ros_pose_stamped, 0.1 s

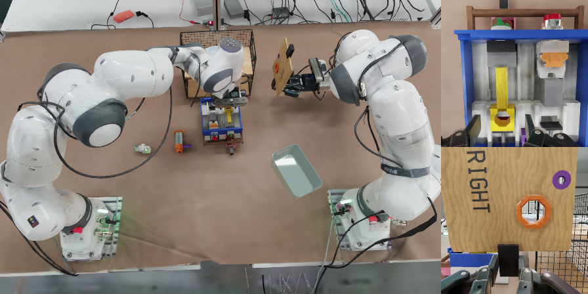R 500 -237 137, -3 100 1, 100 3 0, 27. L 425 -29 103, 0 0 -100, -5 100 0, 54. Camera -185 17 1055, 40 -1 -91, -4 -100 -1
right_pose: {position: {x: 0.5005, y: -0.2374, z: 0.1367}, orientation: {x: -0.492, y: -0.504, z: -0.495, w: 0.508}}
right_gripper: {position: 0.0267}
left_pose: {position: {x: 0.4249, y: -0.0295, z: 0.1027}, orientation: {x: 0.027, y: -1.000, z: -0.001, w: 0.002}}
left_gripper: {position: 0.0540}

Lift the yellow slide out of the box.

right_pose: {position: {x: 0.4996, y: -0.2371, z: 0.1372}, orientation: {x: -0.492, y: -0.506, z: -0.494, w: 0.508}}
right_gripper: {position: 0.0000}
left_pose: {position: {x: 0.4249, y: -0.0313, z: 0.0923}, orientation: {x: 0.028, y: -1.000, z: 0.001, w: 0.000}}
left_gripper: {position: 0.0535}
